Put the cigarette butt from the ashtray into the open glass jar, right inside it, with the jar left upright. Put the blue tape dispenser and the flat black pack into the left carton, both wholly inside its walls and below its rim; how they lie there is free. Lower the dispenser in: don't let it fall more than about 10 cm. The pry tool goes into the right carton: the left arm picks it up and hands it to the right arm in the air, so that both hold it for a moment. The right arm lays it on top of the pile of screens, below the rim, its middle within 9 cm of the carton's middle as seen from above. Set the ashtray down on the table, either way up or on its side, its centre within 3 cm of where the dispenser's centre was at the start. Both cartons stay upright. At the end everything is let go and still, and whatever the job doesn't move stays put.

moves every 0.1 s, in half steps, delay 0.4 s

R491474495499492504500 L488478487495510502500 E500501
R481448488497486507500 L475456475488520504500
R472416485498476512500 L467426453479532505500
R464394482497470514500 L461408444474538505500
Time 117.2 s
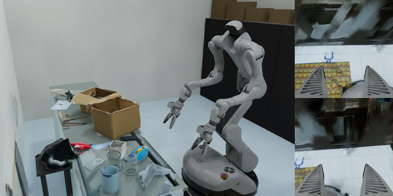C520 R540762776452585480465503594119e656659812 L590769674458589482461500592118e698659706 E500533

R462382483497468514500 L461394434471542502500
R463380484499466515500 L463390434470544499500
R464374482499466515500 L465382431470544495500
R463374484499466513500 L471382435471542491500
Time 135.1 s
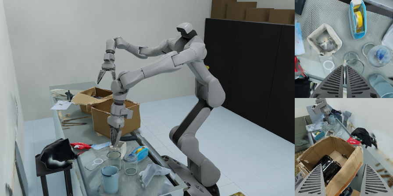C520 R423646712495574433400500507119e488615810 L453694570485598488567501426006e530570604 E500533

hold
L494522493497498501500
L490544487496498505500
L491556490
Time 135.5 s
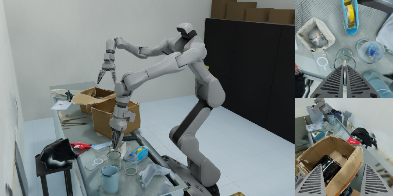C520 R423646712495574433400500507119e488615810 L454694566483598488567502426006e533570601 E500533

L494558493
L493556495
L496556499e471540525
L497548501e474538524
L503546503
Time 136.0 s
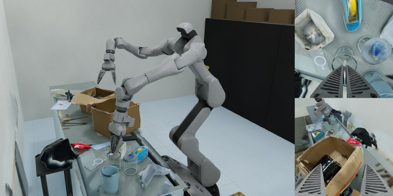C520 R423646712495574433400500507119e488615810 L451702562480597485568503427006e530575603 E500533

L502534505
L500522506e489510513
L503512503498502499514e500500500
L509512505501502498507e501496496
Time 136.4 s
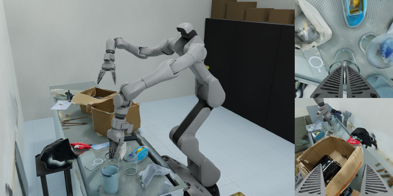C520 R423646712495574433400500507119e488615810 L450711561481597485568503427006e524583608 E500533

L500500500500500500500
L500500500
hold
hold
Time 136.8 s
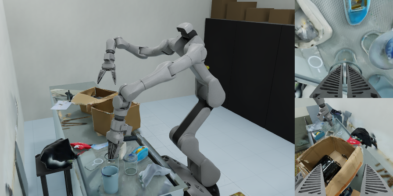C520 R423645712495574433400499507119e488614810 L449712560480597485568503427013e522585611 E500533

hold
hold
hold
hold
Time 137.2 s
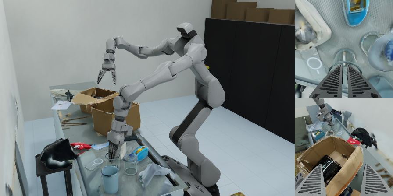C520 R423645712495574433400499507119e488615810 L449712561480597485568503427013e523585610 E500533

hold
hold
L505476504
L510452508
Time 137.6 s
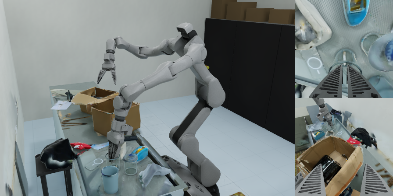C520 R423645712495574433400499507119e488615810 L449712561480597485568503427013e525583608 E500533

L512430507
L515422506
L513438522507476505500
L511456539512454509500
L520482555515442510505
L523498569517434511505
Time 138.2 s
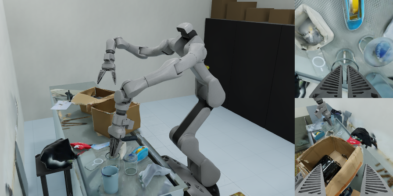C520 R423646712495574433400500507119e488615810 L452702563481597485568502427013e533578601 E500533

L530514584518432509515
L531520598518432509513
L532522605518432509518
L535524610520432510514
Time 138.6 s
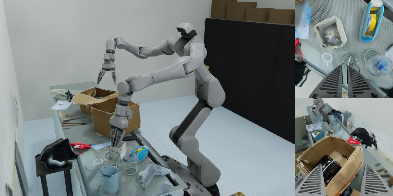C520 R423646712495574433400500507119e488615810 L453694574479597488588513454015e546575593 E500533

L532524611521430508517
L533524607521430506512
L530524604521430506514
L534528595520432503510e484584513
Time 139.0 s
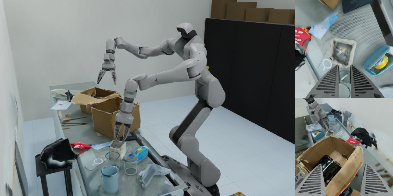C520 R423646712495574433400500507119e488615810 L458696593477597490597523502035e554578590 E500533

L537534587519436501511
L548548592522438498507
L522518581521424506507e477510510
L517504588525406508505e484518509
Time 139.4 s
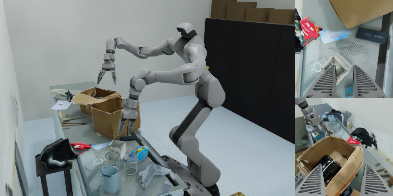C520 R423646712495574433400500507119e488615810 L461697614473596493580526553053e552584591 E500533

L530504595530390505500e494522504
L536504600536374501500e504524501
L543504588539362498500
L557508569540352490500e501486496
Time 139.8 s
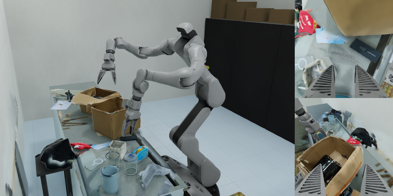C520 R423646712495574433400500507119e488615810 L465704627473596498562519576063e550590592 E500533

L568516535532362483500
L559510503524380482500e493464497
L540506479510420485500e494472498
L511494476502462494500
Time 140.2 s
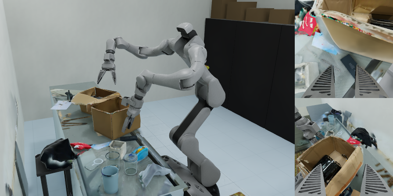C520 R423646712495574433400500507119e488615810 L464704647466594507529504595063e549591593 E500533

L491492490499490502500
L495498496
hold
hold
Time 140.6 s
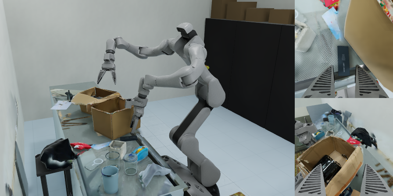C520 R423646712495574433400500507119e488615810 L472706648472596501480493598063e549588592 E500533

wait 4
L491526501
L484550502
L483564506
L483568506e464518520
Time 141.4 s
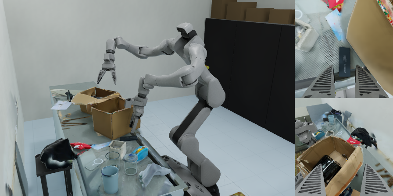C520 R423646712495574433400500507119e488615810 L471706647472596500478493597063e548589593 E500533

L489554506e468508517
L480526503
L482514502
L491512501
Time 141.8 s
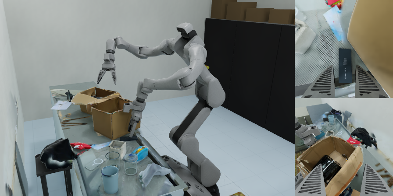C520 R423646712495574433400500507119e488615810 L469718647473596500477493597063e545592595 E500533

L499508504500502500466
L501504503500502500466e492492503
L501504503500502500484e493492502
L499502504500502500487
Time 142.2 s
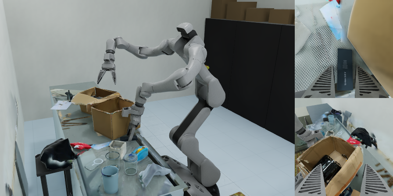C520 R423646712495574433400500507119e488615810 L466722647472596500477493597063e541593597 E500533

L501502503501500498487
L501504503501500498487
L501504503
L504502501
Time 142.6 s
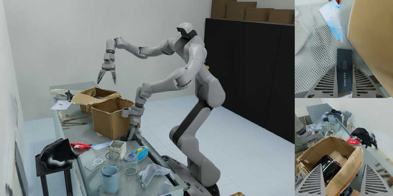C520 R423645712495574433400499507119e488615810 L466722647471596500478493597043e540592597 E500533

L504502501
L504504501
L504502501
hold
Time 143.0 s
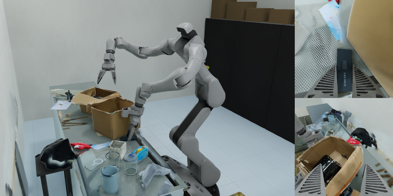C520 R423645712495574433400499507119e488615810 L466722647471596500478493597043e541591597 E500533

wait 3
L503478499
L503452497
L497426486
L496416477
L497414473
L500414472e530434484
L500412472e529432486
L489402472500500506490
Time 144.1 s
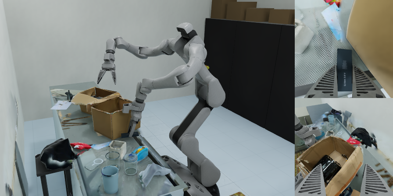C520 R423645712495574433400499507119e488615810 L468713647473596501478493597043e543587595 E500533

L494408472
L500414472
L498412478499502504490e527440497
L496410483497504501490e521436502
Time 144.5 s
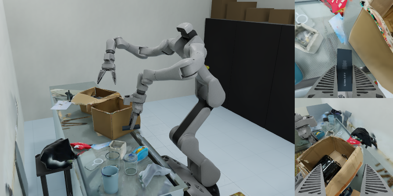C520 R423645712495574433400499507119e488615810 L471696643473596501478493597043e549576592 E500533

L476400501498512506490
L476412517497518503490
L468432554498530499490e454440529
L455446583498542499490e424436548
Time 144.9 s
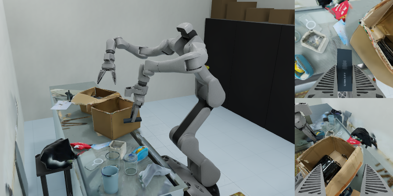C520 R423646712495574433400500507119e488615810 L473678639474597502480493598043e555565591 E500533

L445466603497546501490
L446488612497548501490
L450502618499550502490
L454510619500550500490e408494578
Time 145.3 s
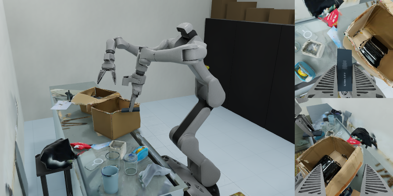C520 R423646712495574433400500507119e488615810 L468665649476597507500493600043e548555596 E500533

L459514617502552501490e414506578
L457510616501554503490
L473512592502544501490
L485514571502536501490
